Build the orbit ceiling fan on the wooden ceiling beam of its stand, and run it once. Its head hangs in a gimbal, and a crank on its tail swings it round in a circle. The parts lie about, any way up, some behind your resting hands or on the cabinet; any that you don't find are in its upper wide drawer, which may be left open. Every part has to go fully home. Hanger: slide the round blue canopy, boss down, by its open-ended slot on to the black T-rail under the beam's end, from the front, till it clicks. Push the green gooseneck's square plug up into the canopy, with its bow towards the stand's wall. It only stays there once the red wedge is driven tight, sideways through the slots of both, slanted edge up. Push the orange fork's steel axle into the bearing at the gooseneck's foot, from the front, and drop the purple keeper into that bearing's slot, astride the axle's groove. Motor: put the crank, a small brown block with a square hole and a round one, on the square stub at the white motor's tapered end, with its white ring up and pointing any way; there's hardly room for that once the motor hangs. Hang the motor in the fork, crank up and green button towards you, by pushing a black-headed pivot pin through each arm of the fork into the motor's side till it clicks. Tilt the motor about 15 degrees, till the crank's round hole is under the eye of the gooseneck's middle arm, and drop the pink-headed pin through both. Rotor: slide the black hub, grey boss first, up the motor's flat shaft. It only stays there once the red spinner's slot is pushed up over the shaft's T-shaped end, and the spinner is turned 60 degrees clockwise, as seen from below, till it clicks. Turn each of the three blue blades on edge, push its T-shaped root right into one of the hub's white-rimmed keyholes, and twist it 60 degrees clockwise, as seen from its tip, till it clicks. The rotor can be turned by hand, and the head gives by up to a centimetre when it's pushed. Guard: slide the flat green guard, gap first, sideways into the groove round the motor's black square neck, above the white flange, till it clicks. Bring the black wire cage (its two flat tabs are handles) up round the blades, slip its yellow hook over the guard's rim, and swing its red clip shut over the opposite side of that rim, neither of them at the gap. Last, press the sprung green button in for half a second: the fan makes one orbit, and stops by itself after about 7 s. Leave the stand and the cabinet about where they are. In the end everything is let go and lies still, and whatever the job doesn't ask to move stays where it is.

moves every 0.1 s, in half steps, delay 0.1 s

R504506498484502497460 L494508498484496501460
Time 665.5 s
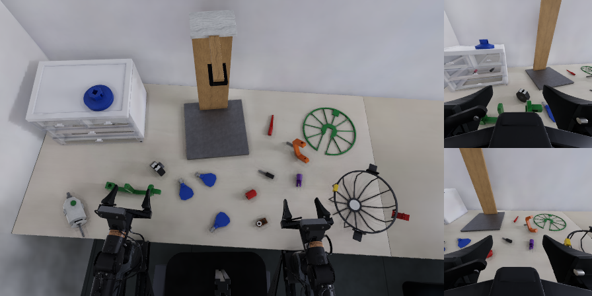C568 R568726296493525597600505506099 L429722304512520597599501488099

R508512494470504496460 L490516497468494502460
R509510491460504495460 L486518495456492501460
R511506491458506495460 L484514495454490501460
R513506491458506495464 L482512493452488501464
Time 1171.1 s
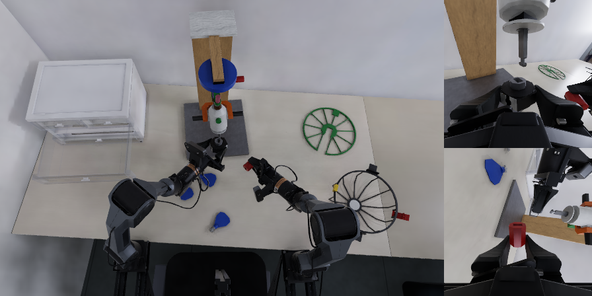C568 R530744335438538569474407527028 L500739352561523576579481442062

L500474508506498496490
L500476508506498496490
L502478508506498496490
L502478508506498496490
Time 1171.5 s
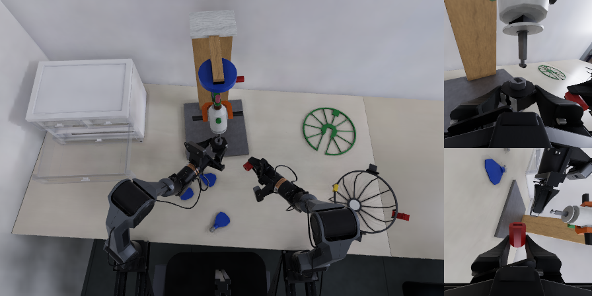C568 R530744335438538569474407527028 L499739352561523576579481442062

L502478508506498498490
L508468503503500492490
L514456497503504488490
L512460499503502488490
L510468501503502492490
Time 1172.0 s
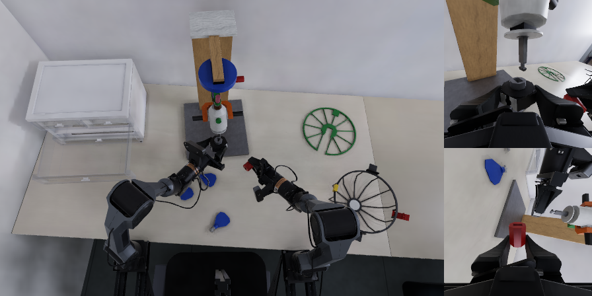C568 R530744335438538569474407527028 L500737352561521576579479443062

L508476501504502494490
L508478501
L508480501
L506478504
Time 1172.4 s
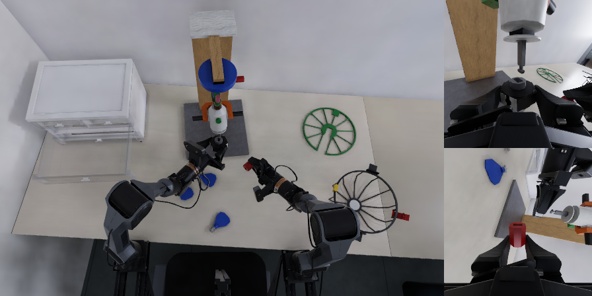C568 R530744335438538569474407527028 L500736351562521576579477442062

L506478504
L508478503
L506478504
L506478504
L506478504
L506480504
L506478504
L506480504
L506482504
L506482504
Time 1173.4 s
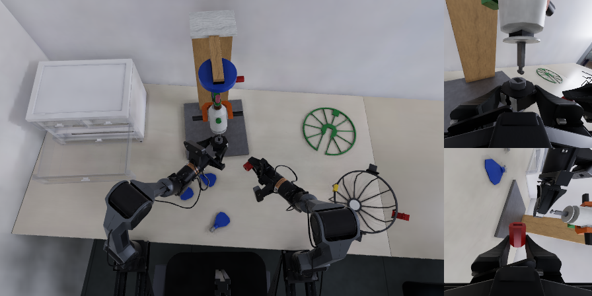C568 R530744335438538569474407527028 L500736352562520576578477442062

L506484502
L506484502
L506484502
L506484504
L506484504
L506484502
L506484502
L506484502
L506484502
L506480504
L508478503
L506484502
L504492500
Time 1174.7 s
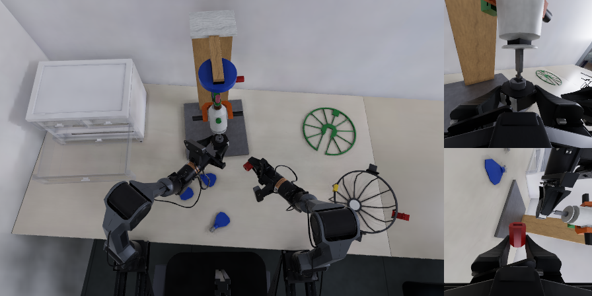C568 R530744335438538569474407527028 L501733352562518576578477442062

L502496500
hold
hold
L500502502
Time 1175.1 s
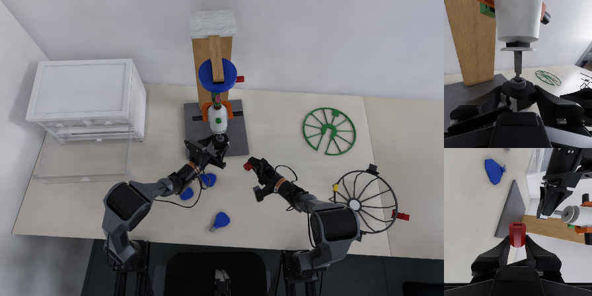C568 R530744335438538569474407527028 L501733352562518576578477442062

L496504504
L496504504
L498504504
L498504502
L498502504
L498504504
L498504504
L498504504
L498504502
L498504502
L498502504
L498502502
L498502502
L498504502
L496506504
L494508504
L494508504
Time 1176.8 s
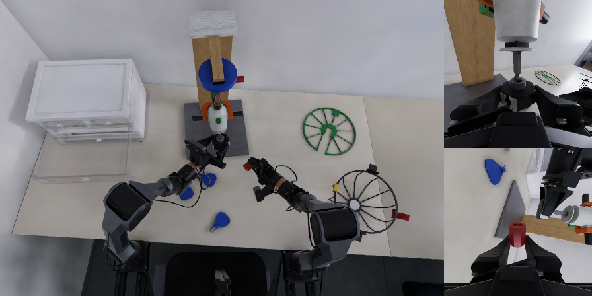C568 R530744335438538569474407527028 L501733352563518576577477441062

L496506502
L498506502
L498506502
L498506502
L498506502
L498506502
L498506502
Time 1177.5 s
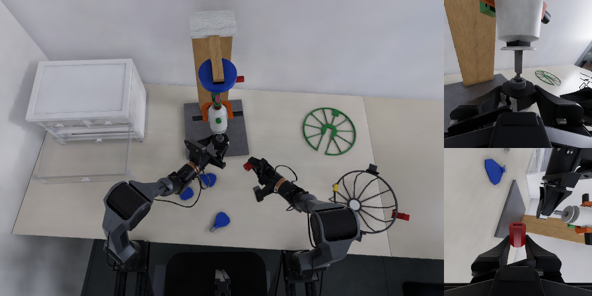C568 R530744335438538569474407527028 L501733352563518576578477441062

hold
hold
hold
L498496500
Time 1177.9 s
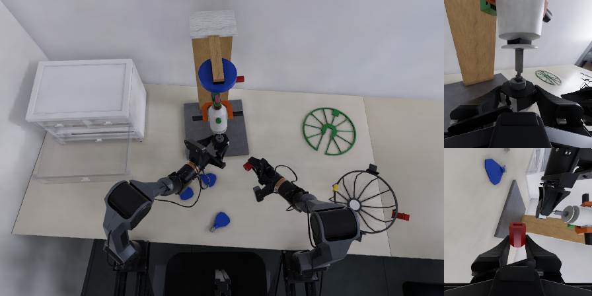C568 R530744335438538569474407527028 L501733352563518576578477441062

L498490500
L498488502
L498484502
L498478502
L498472504
L500478502
L500484502
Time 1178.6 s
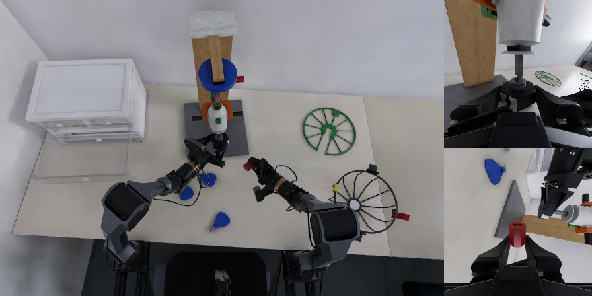C568 R530744335438538569474407527028 L501731353563518576578477441062

L500488502
L498490500
L498490500
L498490500
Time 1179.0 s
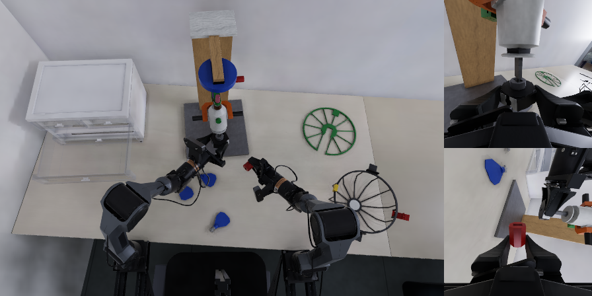C568 R530744335438538569474407527028 L501731353563518576578477441062

L498492500
L498492500
L500494500
L500496500
L500496500
L500496500
L500496500
L500496500
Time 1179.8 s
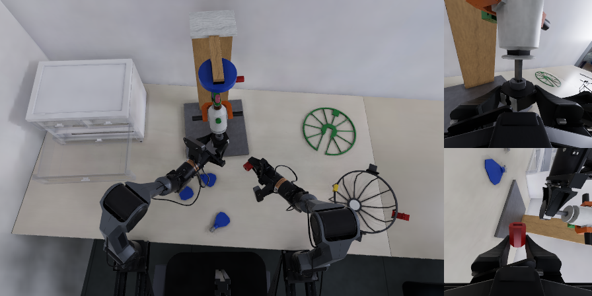C568 R530744335438538569474407527028 L501730353563518576578477441062

L500496500
hold
hold
L498488502
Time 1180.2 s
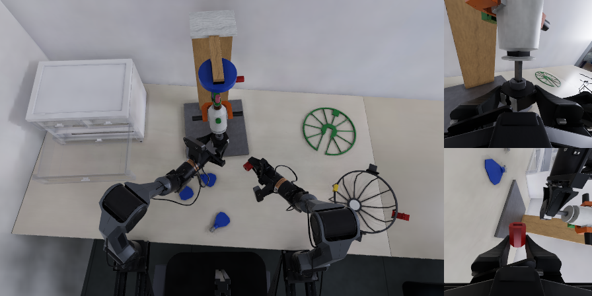C568 R530744335438538569474407527028 L501730353563518576578477441062

L498480506
L497474508502498500490
L497472508
L496472506
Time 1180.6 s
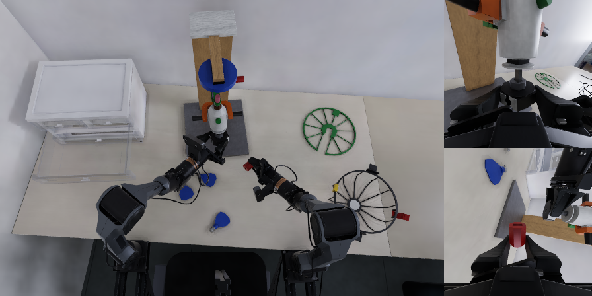C568 R530744335438538569474407527028 L500726354562518576578477442062

L497470508
L497468508
L499468508
L498476506
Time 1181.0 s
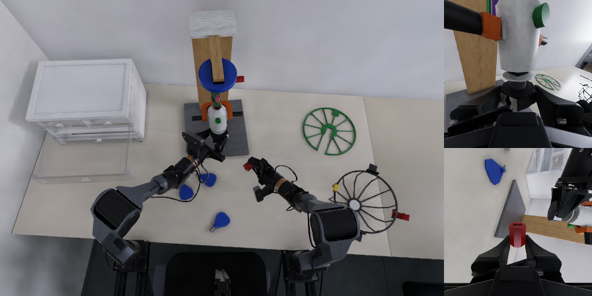C568 R530744335438538569474407527028 L500722355562518576578477442062

L500488504
L500494502
L500494502
L500494502
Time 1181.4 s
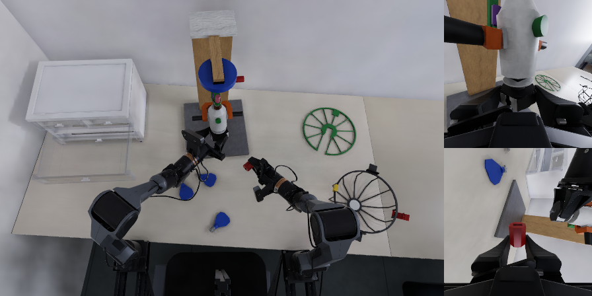C568 R530744335438538569474407527028 L500721355562518576578478442062

L500494502
L500494502
L500494502
L500494502
L500494500
L500494500
L500496500
L500496500
R490498497491500513490 L500498500502514496490
R480496493482500525490 L500500498502526494490
R472494494474502536490 L502500496503536490490
R468492498470502538490 L504498496503540488490
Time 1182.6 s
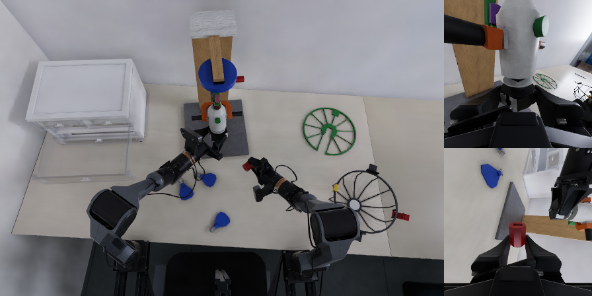C568 R528744334436537568482407533028 L499721356568518571573477436062

R468490506470502538490 L506498496503540488490
R467490512470502538490 L506498496501540488490
R467490516472504538490 L506498496501528490490
R467490518472504538490 L504498494500516492490
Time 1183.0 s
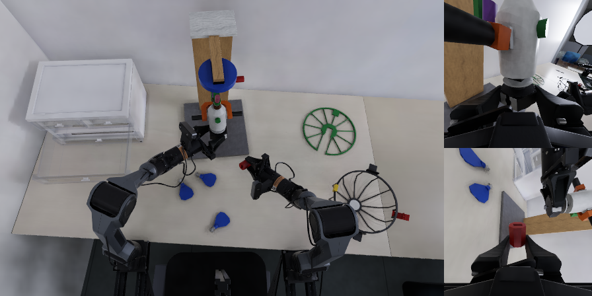C568 R525743335432534564502413549028 L499721356582513555557475422062

R467488520470504538490 L504498496500506494490
R467488522470504538490 L504498498
R467490520468502538490
R469490520468502538490
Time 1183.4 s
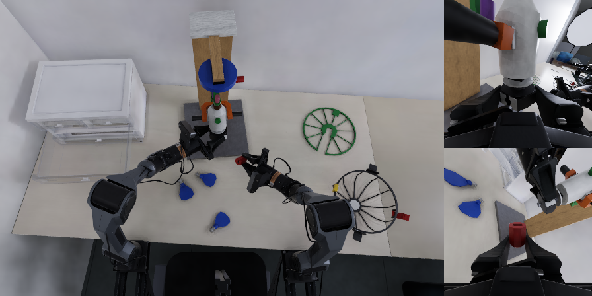C568 R520741339427530562524427564028 L499721355585512552553474420062

R467490518468500536490
R467490518468500536490
R467492518468500534490
R467492516468500534490
